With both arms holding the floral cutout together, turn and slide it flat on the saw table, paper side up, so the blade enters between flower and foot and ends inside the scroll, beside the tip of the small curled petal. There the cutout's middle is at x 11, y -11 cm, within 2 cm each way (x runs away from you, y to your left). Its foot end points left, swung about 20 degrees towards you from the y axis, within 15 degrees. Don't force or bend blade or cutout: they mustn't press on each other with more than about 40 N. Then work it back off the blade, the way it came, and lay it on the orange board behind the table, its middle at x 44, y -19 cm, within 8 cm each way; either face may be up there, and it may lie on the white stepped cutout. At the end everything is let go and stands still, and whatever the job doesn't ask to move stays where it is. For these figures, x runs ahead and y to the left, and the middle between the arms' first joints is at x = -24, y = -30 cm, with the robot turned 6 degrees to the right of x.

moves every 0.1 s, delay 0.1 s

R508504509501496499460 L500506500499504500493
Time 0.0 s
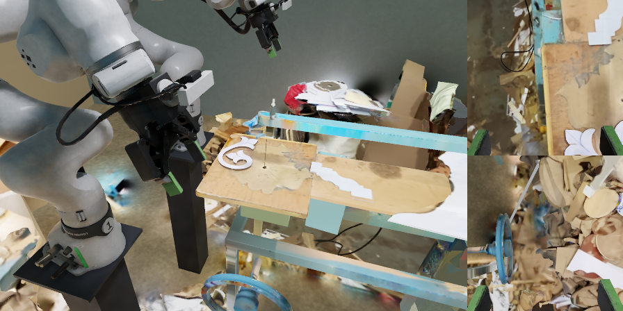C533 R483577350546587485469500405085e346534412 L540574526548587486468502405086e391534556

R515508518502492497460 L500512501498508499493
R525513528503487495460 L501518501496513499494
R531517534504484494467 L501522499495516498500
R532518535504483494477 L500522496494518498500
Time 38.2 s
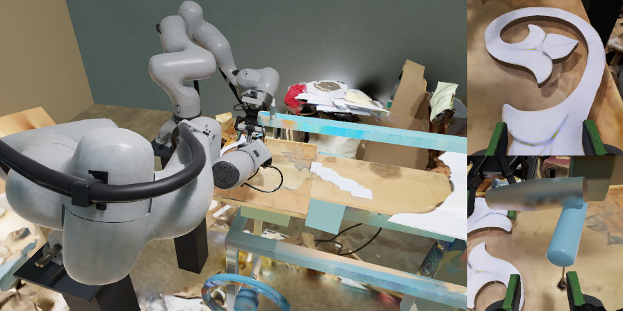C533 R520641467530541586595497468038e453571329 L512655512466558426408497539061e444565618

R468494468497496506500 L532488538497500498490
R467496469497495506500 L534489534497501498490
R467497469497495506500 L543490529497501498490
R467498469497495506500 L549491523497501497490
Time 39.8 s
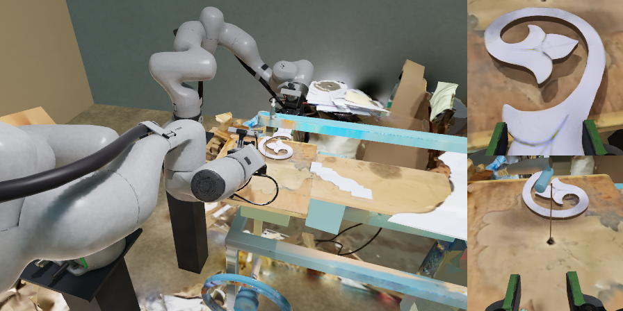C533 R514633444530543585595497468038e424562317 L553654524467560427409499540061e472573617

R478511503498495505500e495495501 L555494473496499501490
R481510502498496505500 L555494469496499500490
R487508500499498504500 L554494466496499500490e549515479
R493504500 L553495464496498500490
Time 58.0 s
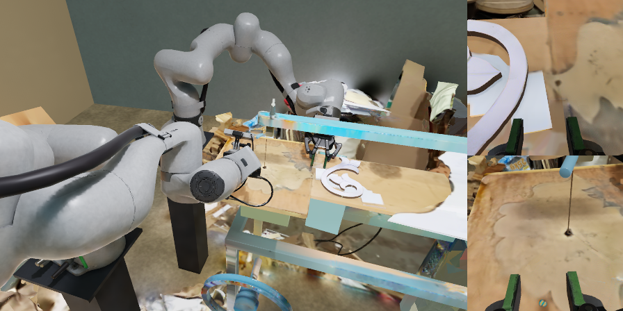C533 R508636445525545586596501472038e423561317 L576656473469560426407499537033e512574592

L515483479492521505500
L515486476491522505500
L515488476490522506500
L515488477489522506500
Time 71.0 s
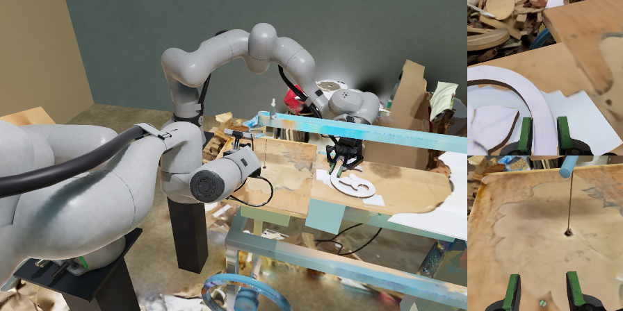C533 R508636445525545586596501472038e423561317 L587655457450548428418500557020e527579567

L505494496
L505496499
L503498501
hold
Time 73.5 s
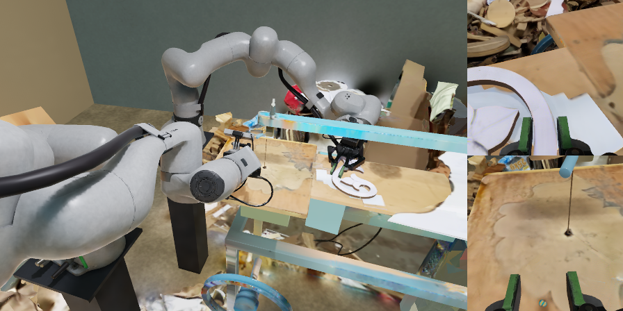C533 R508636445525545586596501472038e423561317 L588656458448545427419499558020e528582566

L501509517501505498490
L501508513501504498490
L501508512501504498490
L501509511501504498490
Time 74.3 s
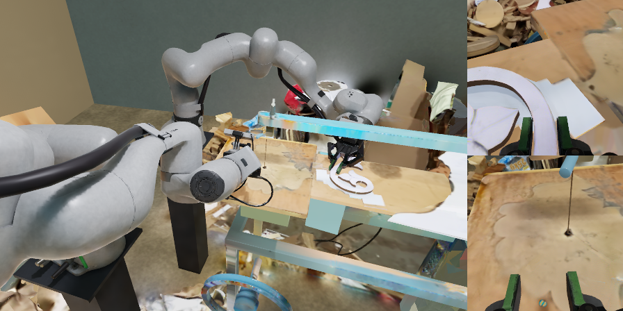C533 R508636445525545586596501472038e423561317 L588656464444545430422499562020e528583565

L500508509501503498490
L501508507501502498490
L501508505501502498490
L500508504501502498490
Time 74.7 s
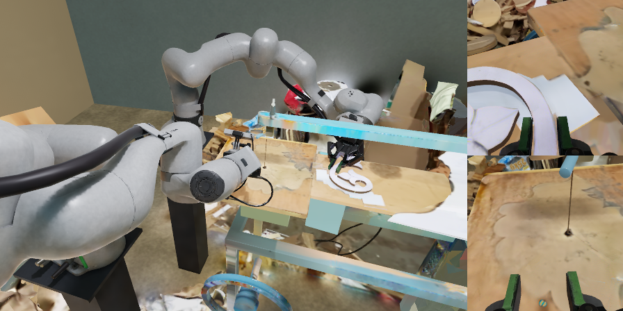C533 R508636445525545586596501472038e423561317 L588656466443545431423499563020e528583565

L500508503501502498490
L500508503501502498490
L501508503
L501507502
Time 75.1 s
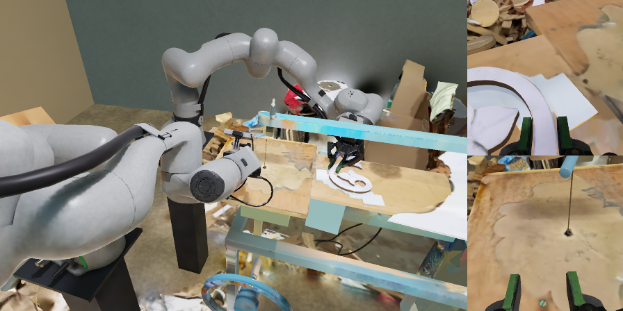C533 R508636445525545586596501472038e423561317 L588656466443545432423500564020e528583565

L501505502e500497498
L501504501e500496499
L501504501
L501504501
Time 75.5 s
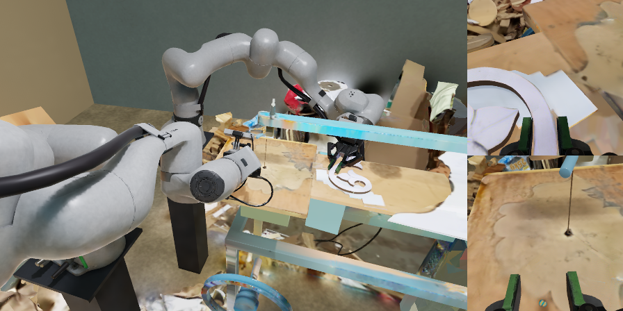C533 R508636445525545586596501472038e423561317 L588657466442546432424501565020e529583564

L501504501
L501504501
L501497501
L501491501
L501488501
L501484501
L502483500
L502483499
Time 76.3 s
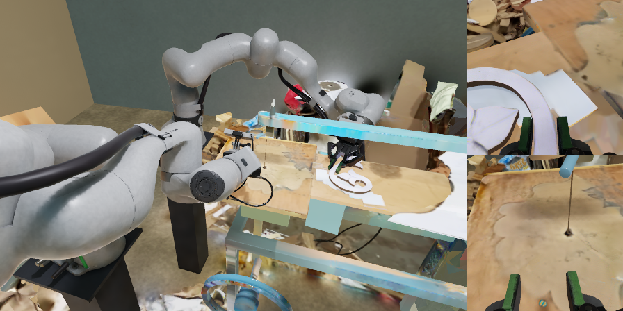C533 R508636445525545586596501472038e423561317 L589657466442546433424501565020e529583564

L506484496
L509486494
L511489492
L512492490
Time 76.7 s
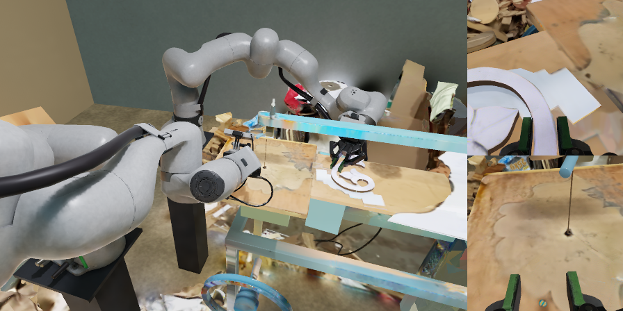C533 R508636445525545586596501472038e423561317 L591656466443548433424501565020e529583562

L509496491
L505499493499498502490
L502500495499498503490
L501501497498498503490
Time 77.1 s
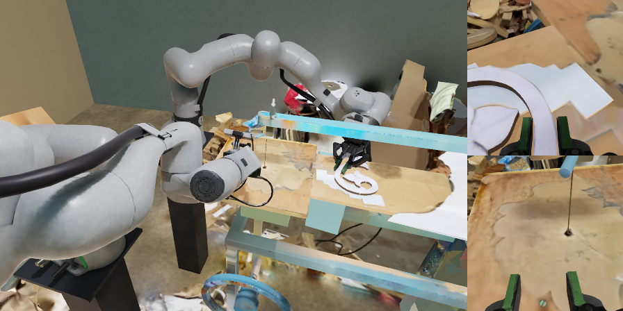C533 R508636445525545586596501472038e423561317 L593657465443549434425501566020e530584558

L501500497499498502514
L501500497499498502514
L501500497499498502514
L501499497499498501513
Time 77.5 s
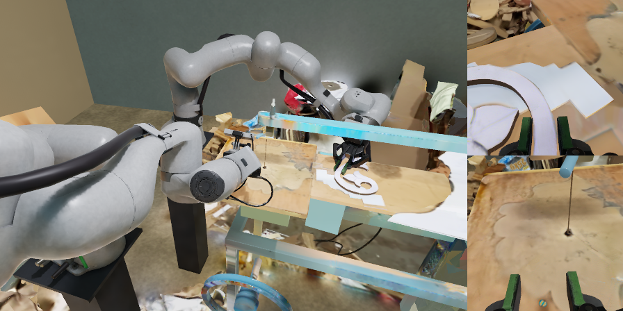C533 R508636445525545586596501472038e423561317 L593658465442548434425500566029e530584558

L501496496
L501495496
L501495496
L501495496
L501495497
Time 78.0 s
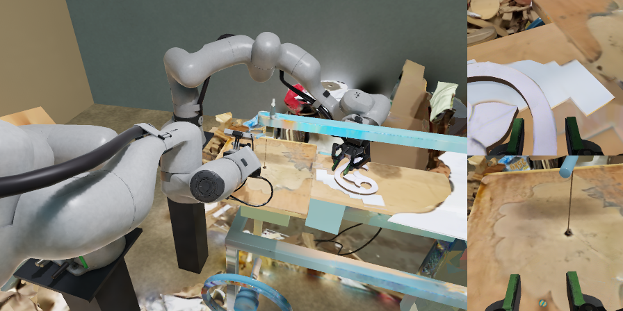C533 R508636445525545586596501472038e423561317 L593658465443548433424500565034e530585558

L500495498
L499496499
L499497499
L498492500
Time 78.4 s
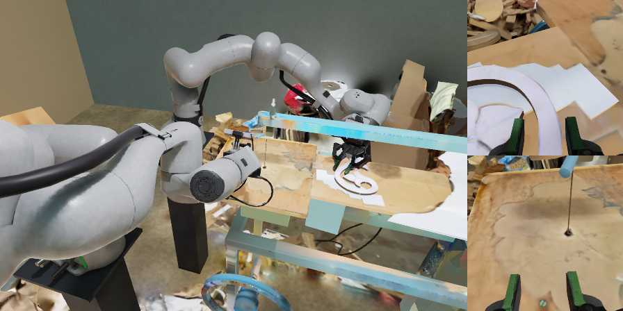C533 R508636445525545586596501472038e423561317 L594657464443547432424501564034e530585558

L498487501
L491481505501497501500
L483478509502494500500
L476483512504487500500
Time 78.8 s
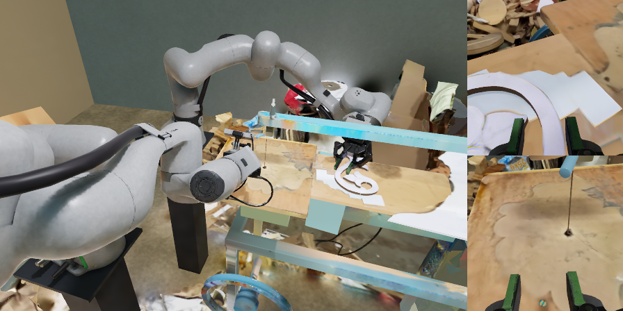C533 R508636445525545586596501472038e423561317 L594654462445546431422501563034e530583560

L469489514505482499500
L465496514506478499515
L461499513507477499515
L460502511507477500513
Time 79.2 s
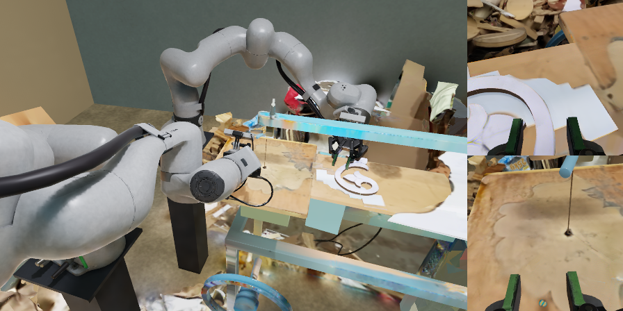C533 R508636445525545586596501472038e423561317 L592651464460548422411502546041e524574573

L462503509507480500500
L467503508507483500500
L475502507506489499500
L480502505505493499500
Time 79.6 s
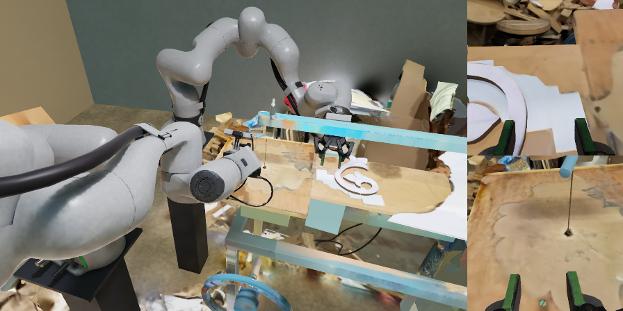C533 R508636445525545586596501472038e423561317 L583652465479552417403500525049e515566584

L485502504504495499500
L487502502503496500500
L488503502503496500500
L489503502503496500500
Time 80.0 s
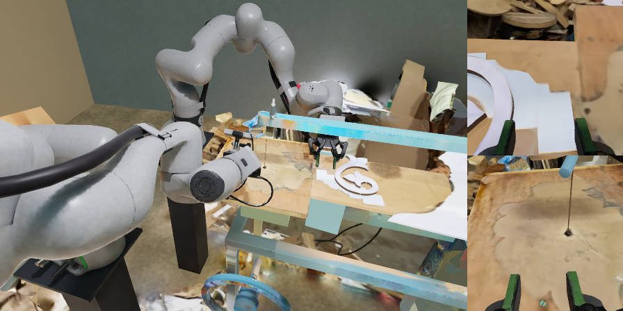C533 R508636445525545586596501472038e423561317 L581654465483554418402500520049e513563586

L491502503502497500500e494495506
L492500504e494496505
L494499505
L495498504
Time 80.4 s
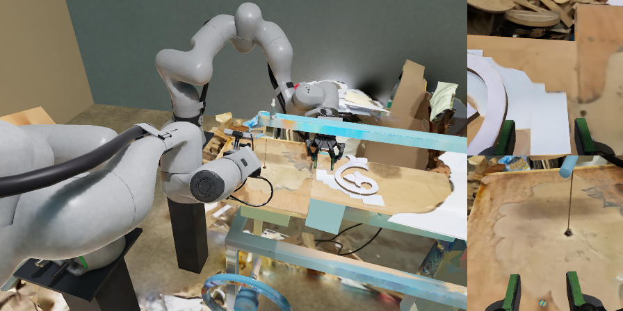C533 R508636445525545586596501472038e423561317 L579655465485554417402499517049e513563587

L496498503
L496498502
L497498502
L498499502
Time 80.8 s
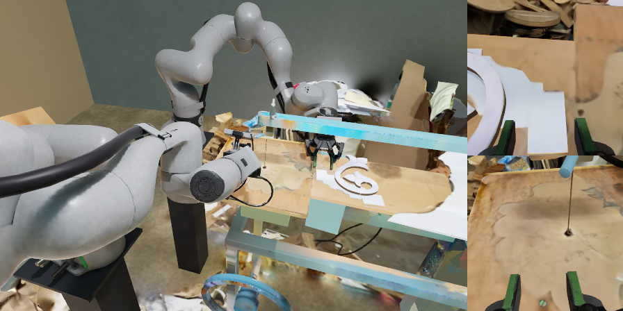C533 R508636445525545586596501472038e423561317 L579655465485554417401499517049e512562587

L499499502
hold
hold
hold
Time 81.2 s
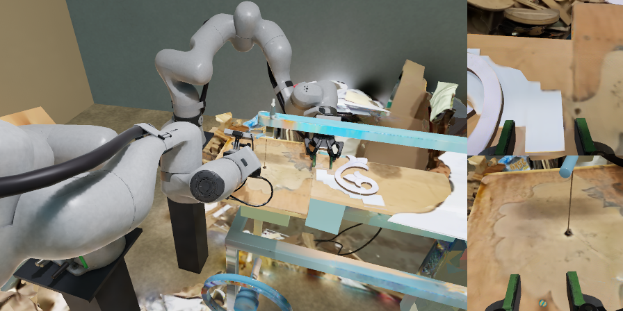C533 R508636445525545586596501472038e423561317 L578654466485555418402500518049e512562588

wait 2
L500504498
L500507496
L500509495
L501509495
L502512495
L502514495
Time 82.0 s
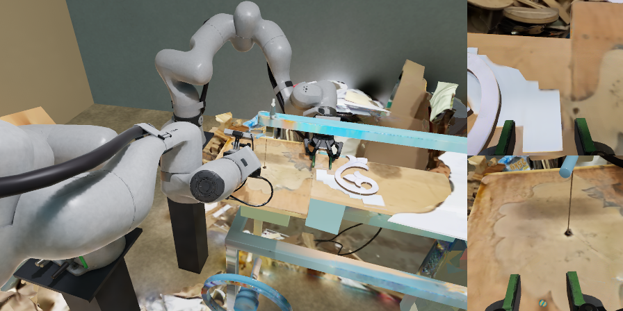C533 R508636445525545586596501472038e423561317 L578655466485556418402500518049e512562588

L502516495
L503513495
L503510494
L504508494
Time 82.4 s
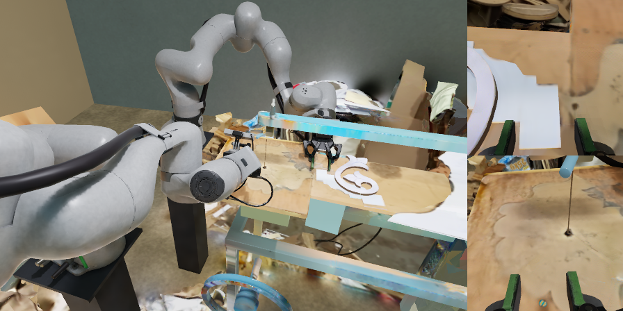C533 R508636445525545586596501472038e423561317 L577657466485556419402499517049e512562587

L504507494
L504507494
L504507494
L504506495
L505504496
L505502498
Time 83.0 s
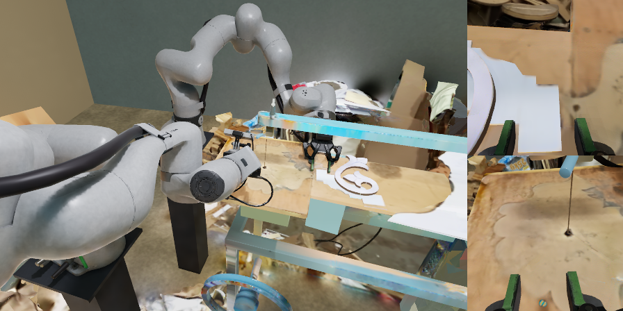C533 R508636445525545586596501472038e423561317 L577659465485556418402499517049e513564587

L503501500
hold
L500501502
L499501502
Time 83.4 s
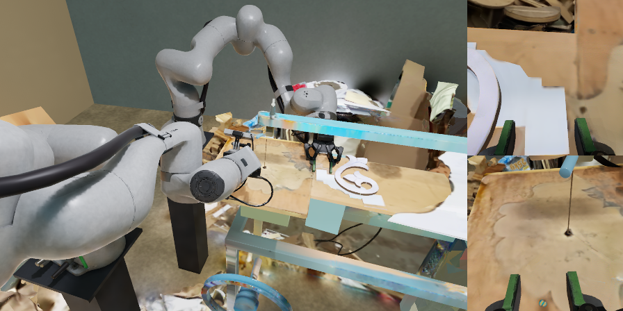C533 R508636445525545586596501472038e423561317 L578659464485555418402500517049e514565587

L499501502
L499501502501501500460
L499501502501501500460
L499501502501501500460
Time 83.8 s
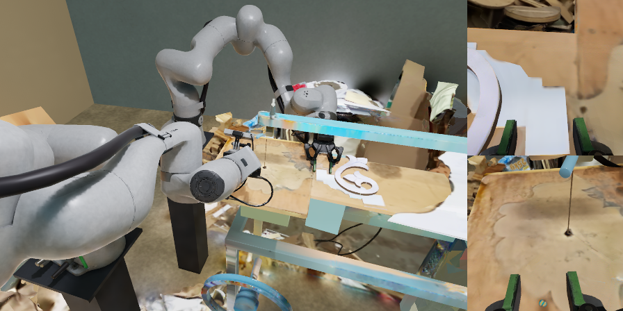C533 R508636445525545586596501472038e423561317 L579658464485555418402500518037e514565587

L499502502501500500464
L499501502501500500465
L498501502501500500465
L498501502501500500465
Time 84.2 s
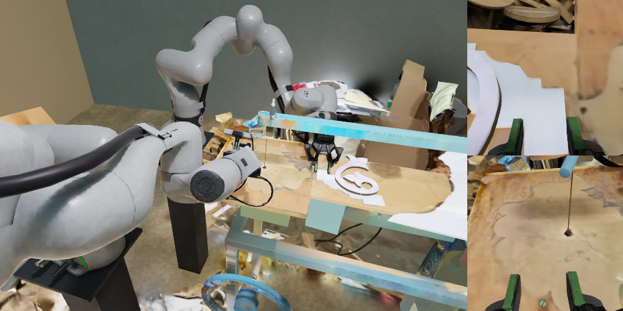C533 R508636445525545586596501472038e423561317 L579658464485555418402500518036e514565587

L498501502
L499501502
L498501502
L499501502
L499499503
L499498503
L498497505501501500490
L497497508
L497497512501503500490
L496497516501504500490
L495497521501505500490
L494497524501506500490
L494497520501504500490
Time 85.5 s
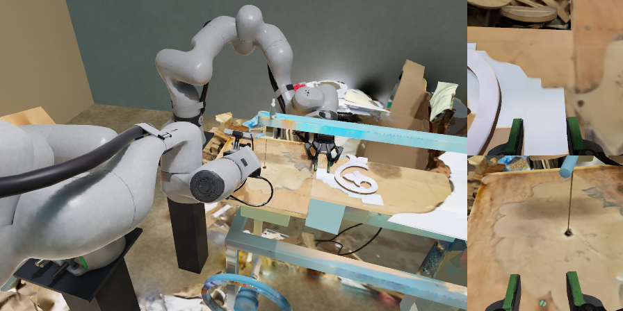C533 R508636445525545586596501472038e423561317 L579658467483555418402500520036e513565587

L494497519501504500490
L493497517501504500490
L493497517501505500490
L493497517501505500490
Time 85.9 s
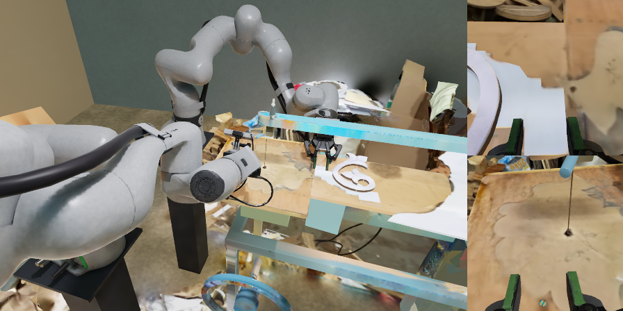C533 R508636445525545586596501472038e423561317 L578658471480555419403500523036e512565589

L493497517501504500490
L494498516502504500490
L494498514502503500490
L494499513502503500490
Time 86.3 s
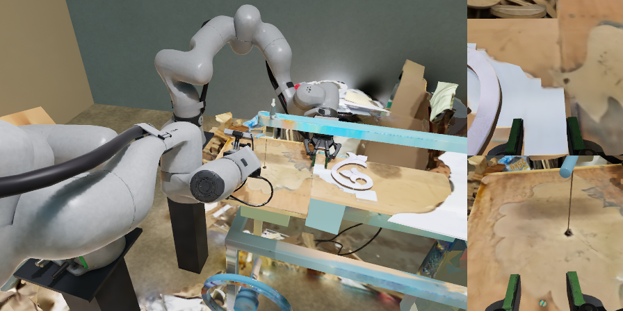C533 R508636445525545586596501472038e423561317 L578658473479554419403500525036e511565590

L494499511502503500490
L494499511
L494499510
L494499510
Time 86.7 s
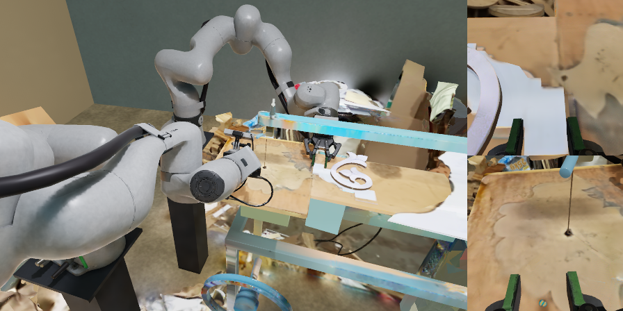C533 R508636445525545586596501472038e423561317 L578658474478554419404500527036e511565590

L494499509
L494499509
L494499509
L495499508
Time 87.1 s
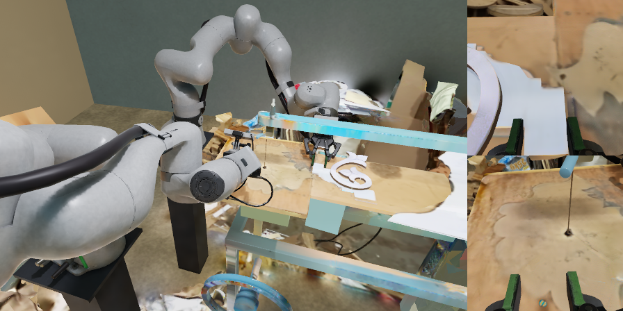C533 R508636445525545586596501472038e423561317 L577658474477555419404500527036e511565590

L495499506
L496499504
L496499501
L497499499
